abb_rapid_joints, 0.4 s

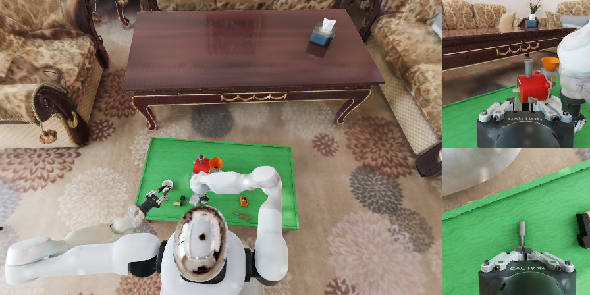R joints 17 86 -85 82 -5 -11 -61, 361 85 213, -3 1 -100, 33 94 0, 5. L joints 12 14 76 -129 -54 -32 -10, 355 252 447, 82 -49 -31, -52 -86 -1, 25. Camera -85 -34 1651, 51 2 -86, 8 -100 2
T_ROB_R: MoveAbsJ [17.0,85.8,-85.0,82.4,-4.6,-10.8,-61.2], vmax, fine, tool0;
T_ROB_R: g_MoveTo 5.5;
T_ROB_L: MoveAbsJ [12.2,13.6,76.0,-128.8,-54.2,-31.8,-9.7], vmax, fine, tool0;
T_ROB_L: g_MoveTo 25.1;

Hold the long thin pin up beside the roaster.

T_ROB_R: MoveAbsJ [19.9,81.1,-79.0,87.7,-3.6,-11.3,-67.3], vmax, fine, tool0;
T_ROB_R: g_MoveTo 0.0;
T_ROB_L: MoveAbsJ [10.4,17.9,68.5,-131.0,-69.1,-18.3,3.2], vmax, fine, tool0;
T_ROB_L: g_MoveTo 25.5;
